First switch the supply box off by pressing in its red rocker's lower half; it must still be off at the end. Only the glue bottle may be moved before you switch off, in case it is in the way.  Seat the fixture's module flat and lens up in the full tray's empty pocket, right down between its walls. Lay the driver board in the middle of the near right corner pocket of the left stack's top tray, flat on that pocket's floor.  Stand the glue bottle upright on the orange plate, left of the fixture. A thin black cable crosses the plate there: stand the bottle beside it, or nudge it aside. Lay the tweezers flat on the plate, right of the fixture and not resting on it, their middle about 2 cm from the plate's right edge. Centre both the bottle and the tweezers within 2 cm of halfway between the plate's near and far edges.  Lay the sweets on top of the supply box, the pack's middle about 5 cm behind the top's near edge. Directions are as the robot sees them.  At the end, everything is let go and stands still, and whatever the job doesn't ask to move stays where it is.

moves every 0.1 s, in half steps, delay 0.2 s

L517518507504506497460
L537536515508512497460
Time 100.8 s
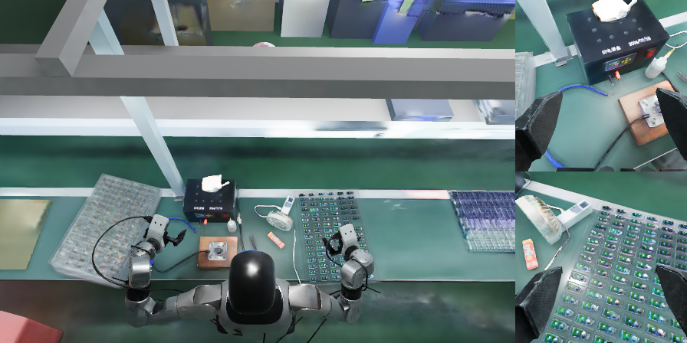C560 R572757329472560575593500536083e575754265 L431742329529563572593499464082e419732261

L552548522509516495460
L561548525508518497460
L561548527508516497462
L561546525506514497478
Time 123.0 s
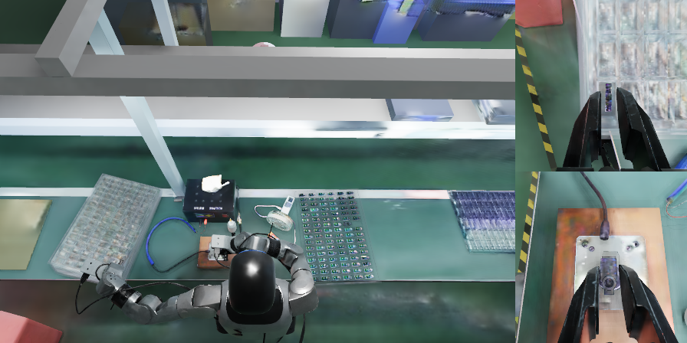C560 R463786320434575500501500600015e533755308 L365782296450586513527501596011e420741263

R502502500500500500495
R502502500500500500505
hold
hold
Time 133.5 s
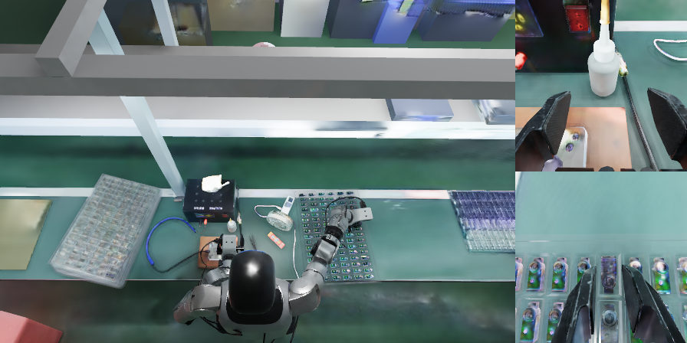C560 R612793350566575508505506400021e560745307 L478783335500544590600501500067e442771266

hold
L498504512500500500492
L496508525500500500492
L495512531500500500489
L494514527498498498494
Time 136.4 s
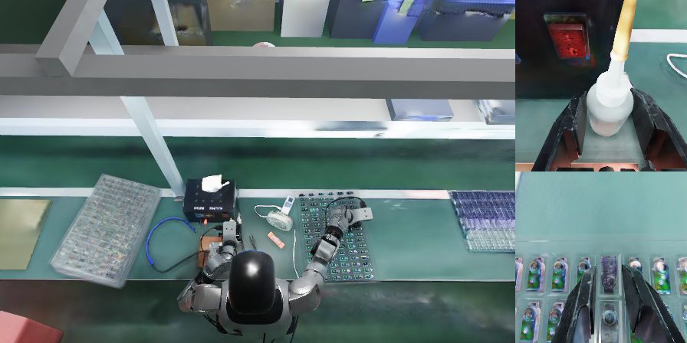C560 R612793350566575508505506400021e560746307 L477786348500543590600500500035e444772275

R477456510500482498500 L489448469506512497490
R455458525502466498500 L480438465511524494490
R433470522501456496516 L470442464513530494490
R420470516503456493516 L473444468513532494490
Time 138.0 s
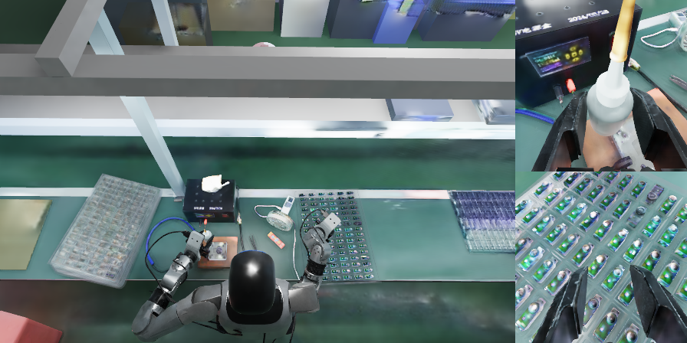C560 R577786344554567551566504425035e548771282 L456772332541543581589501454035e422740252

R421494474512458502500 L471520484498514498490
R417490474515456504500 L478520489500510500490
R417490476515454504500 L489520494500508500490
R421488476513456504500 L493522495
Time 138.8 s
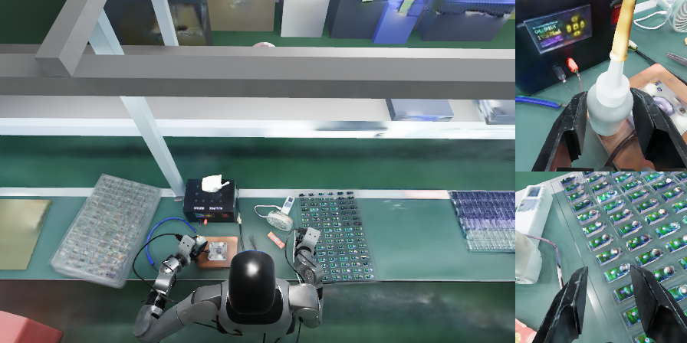C560 R552786335521561576594510466035e550771261 L451778328551543574583498445035e423741250

R439490483509456505500 L499502478
R445494482509456505500 L499500480
R448492488509456503500 L500496488504502501524
R452494489507456503500 L499496494504502501524
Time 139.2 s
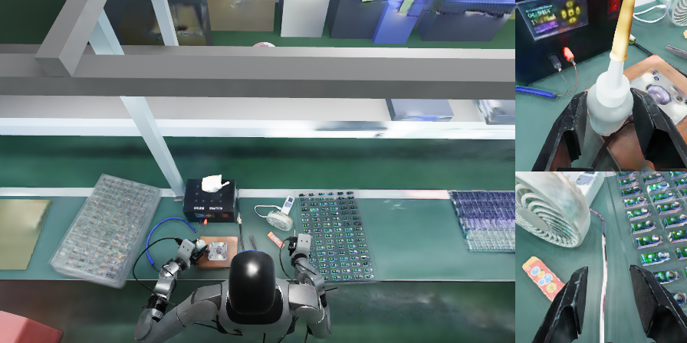C560 R541786332497559581599512495035e556767254 L450780325551543575583498445035e424742248

R458496492506460501500e541474504 L500496498502502500516
R467500493504464501500e537474506 L500496498
R471500496504466501500 L497498496
R474498500504468501500 L495498497
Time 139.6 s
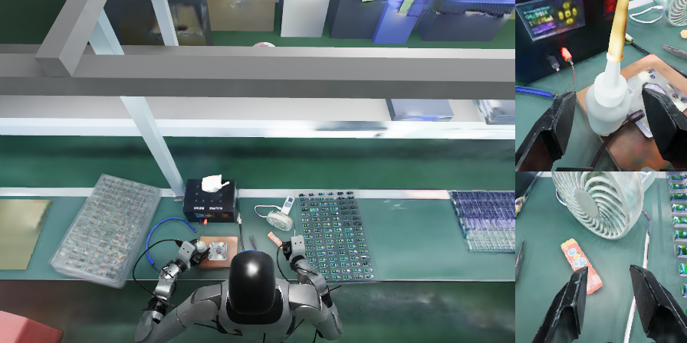C560 R533786330474556579596511524035e563763254 L451780324551542575583499444057e425742247

R476500504504466499500 L496498501
R479502505504464499500 L498498500
R489500506502478500500
R493502505502480500500
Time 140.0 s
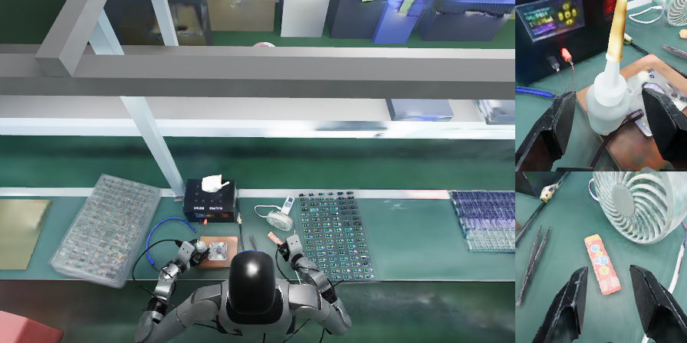C560 R527787330457555571588511546035e568759257 L450780324551542575583499444057e425742247

R491500507504480499500
R493502509504476497500
R497500509504486499500
R499502508504486501500
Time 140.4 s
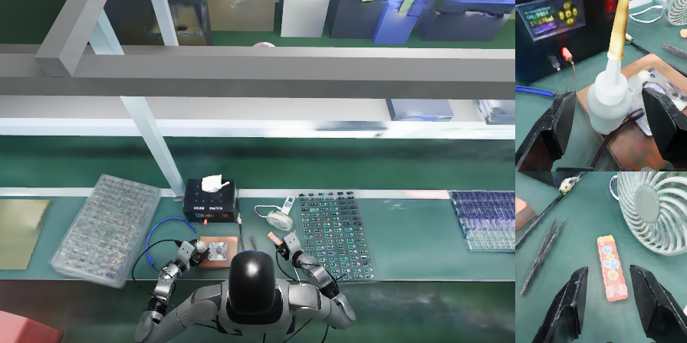C560 R524788330446555563580510559035e571758261 L450780324551542575583499444057e425742247

R499504508504484501500
R500504512506480499500
R502502510504486499500
R503498510504496501500
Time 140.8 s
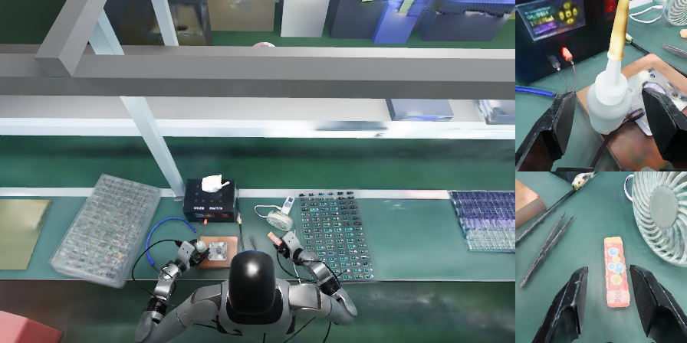C560 R522789330439555557572509569035e572757264 L450780324551542575583499444057e425742247

R505494507
R505492509
R505492507
R505492507
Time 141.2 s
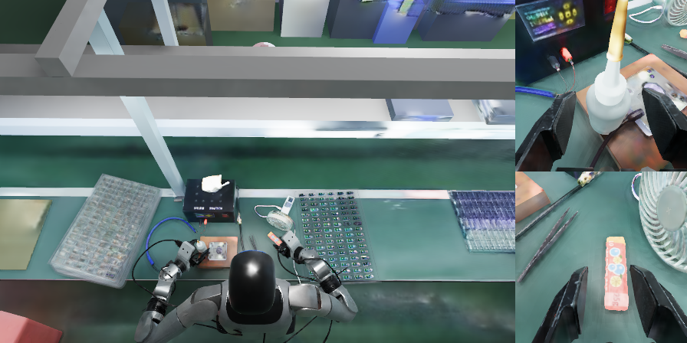C560 R522790331436555554568508573035e573756266 L450780324551542575583499444057e425742247

R505492507
R505494505
R503496504
hold
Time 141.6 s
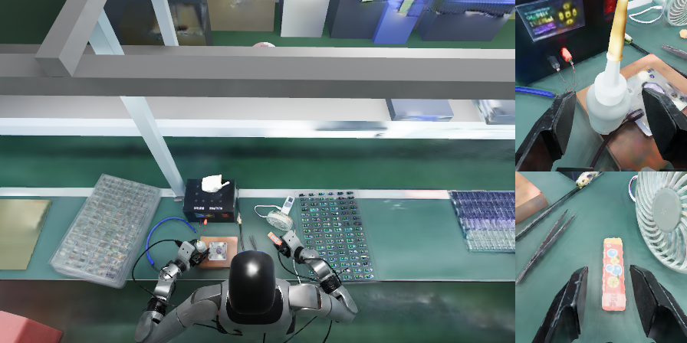C560 R523789331436554555569508572035e573757266 L450780324551542575583499444057e425742247

hold
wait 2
R495506507500498500495 L490494487
R492512513500498500495 L482488474
R490522514 L474482465
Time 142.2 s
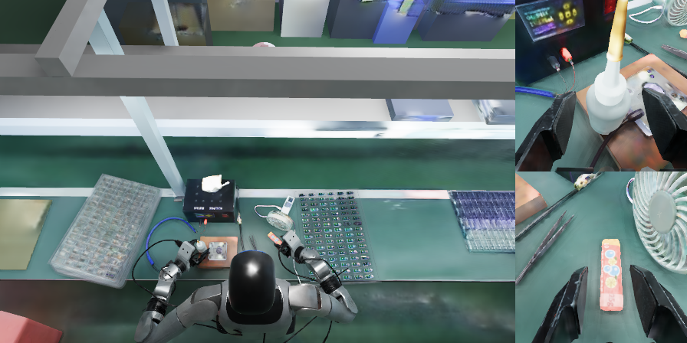C560 R523789332436554556569508572035e572757266 L450780324551542575583499444057e425741246

R491528509 L473478468
R493530507 L476470475504500501512
R494530503 L479462483502498502513
R496522501498496498494 L487458492502498500508
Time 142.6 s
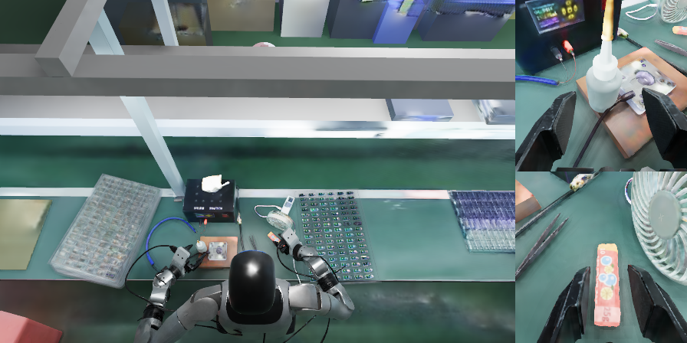C560 R521792335436553556569508572031e571759268 L447777318552543574582498443059e426737242

R498512498500496498494 L496458499
R498506498500498498488 L496466503
R500504498500498498488 L498474500
R499504496498500498488 L498480500
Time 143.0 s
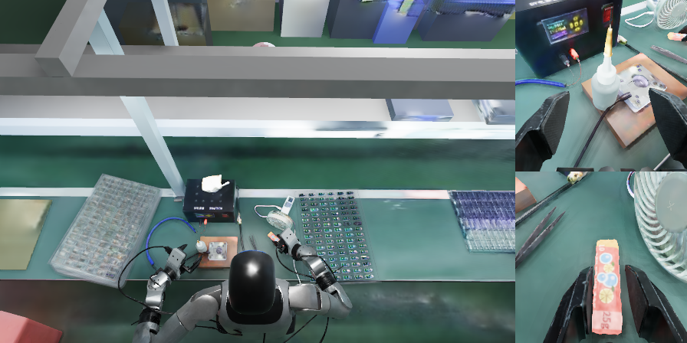C560 R521794335436553555568508573025e570760269 L445771316551542575583499444069e427733239

R499504496498498500491 L498484500
R499504496498498500494 L496484501
R499504496498498500494 L496486499
R499504496498500498504 L496486499
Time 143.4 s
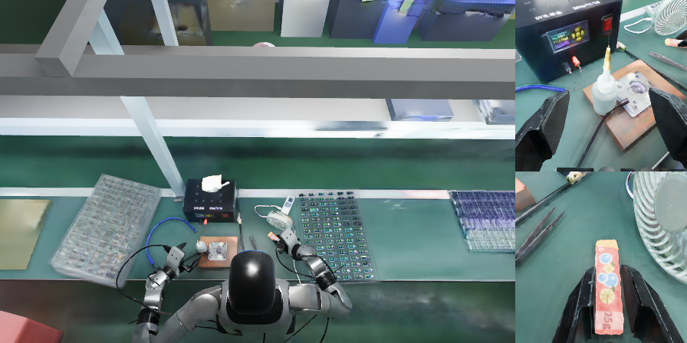C560 R521794336436553555568507573020e570760269 L445767316551542575583499444069e427730238

R499504496 L496490501
R500504498 L496496501
L496500499
R500502498 L494502499
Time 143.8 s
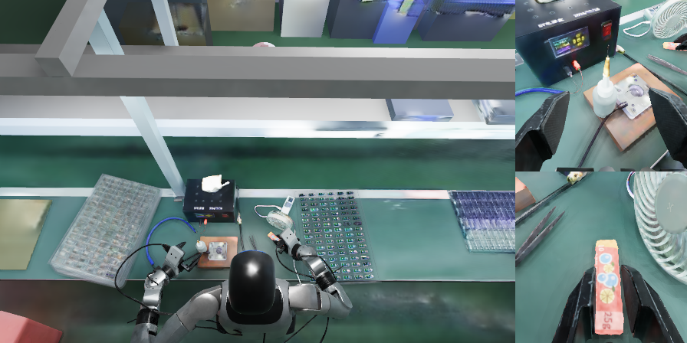C560 R521794335436553555568507573020e570760269 L445765316552542575582499443069e428729238

L494502499
L494502499
L494502499
L496502499
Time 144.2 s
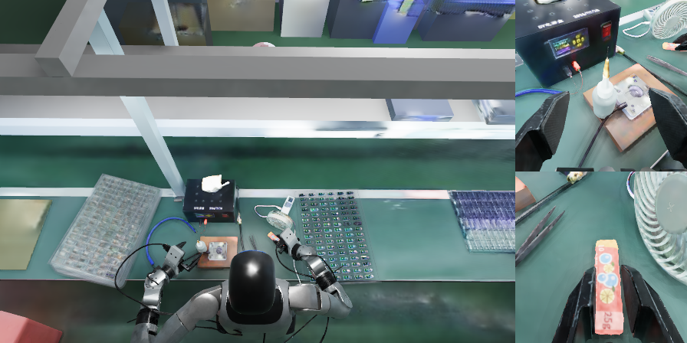C560 R521794336436554555568507573020e570760269 L445764316552542575582499443069e428729238

L496502499
hold
hold
hold
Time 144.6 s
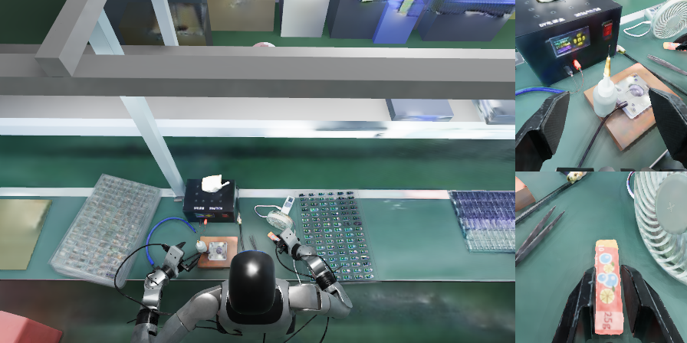C560 R521794336436554555568507573020e570760269 L445765316551542575583499444069e428729238

hold
R495478497
R489456496
R457426498504500499500
R427400511510502502500
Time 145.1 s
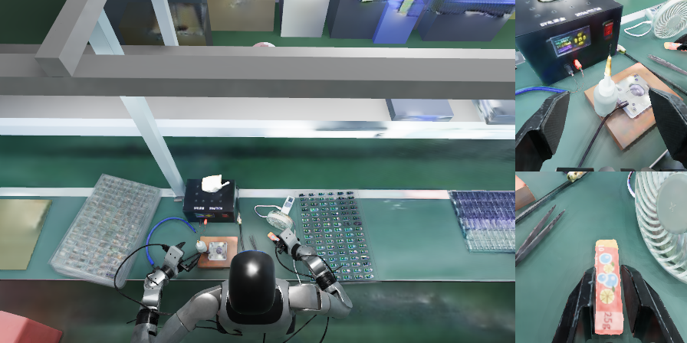C560 R521794334437556554568507573020e570760270 L444765316551542575583499444069e428729238

R411394528510496502500
R416404535507490503500
R434422543502486502500
R444436543499486504500
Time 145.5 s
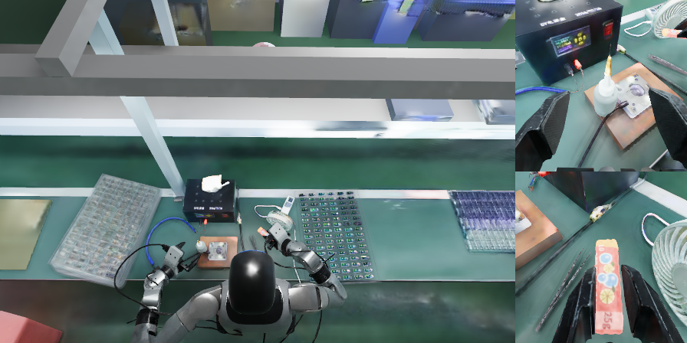C560 R508779337436554554567505574020e566761280 L444765316551542575583499444069e428729238

R456448545498488502500
R457450547499490504500
R455452549499488506500
R451456548499486506500
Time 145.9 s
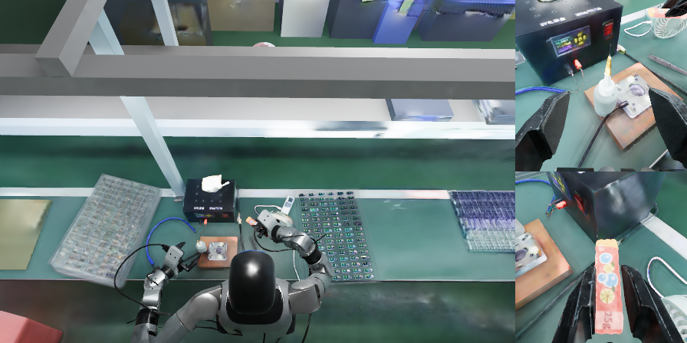C560 R498769344431554548559504580020e559758297 L444765316551542575583499444069e428729238

R451458550501488506500
R447456553503488508500
R446460555503490506500
R446462555503490506500
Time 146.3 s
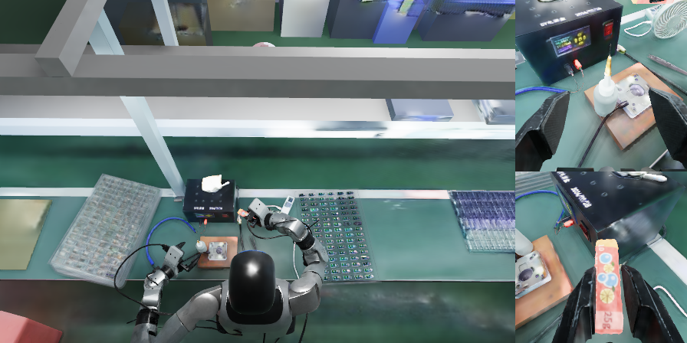C560 R490763350426555539551507586020e553751307 L444765316551542575583499444069e428729238

R443466553505490505500
R443470553505490505500
R443476547505490505500
R444480545507492505500
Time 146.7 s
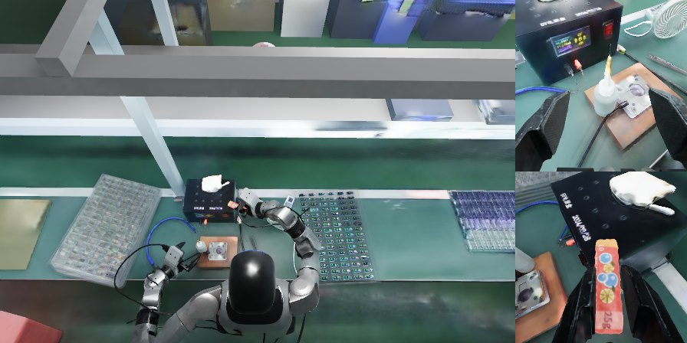C560 R480760357423555532545510589020e545744314 L444765316551542575583499444069e428729238

R455484535507496503500
R462482530509496503500
R469482525509498505500
R471482523509498505500
